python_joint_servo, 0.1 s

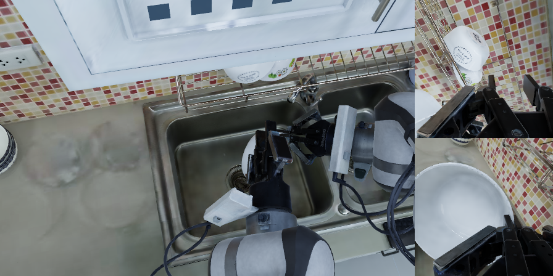R joints -20 -12 -2 -150 77 116 26, 472 -226 267, 47 77 -44, 88 -35 33, 4. L joints -16 -22 -38 -144 115 138 -35, 423 -155 418, 98 -21 -5, -1 -31 95, 40. Camera 141 18 1113, 38 -8 -92, -20 -98 0
right.servo_j([-0.352, -0.216, -0.043, -2.627, 1.350, 2.019, 0.447])
right.gripper.move(0.004)
left.servo_j([-0.287, -0.383, -0.669, -2.509, 2.011, 2.403, -0.606])
left.gripper.move(0.040)

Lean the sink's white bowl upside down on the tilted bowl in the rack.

right.servo_j([-0.332, -0.121, -0.078, -2.653, 1.548, 1.857, 0.313])
right.gripper.move(0.000)
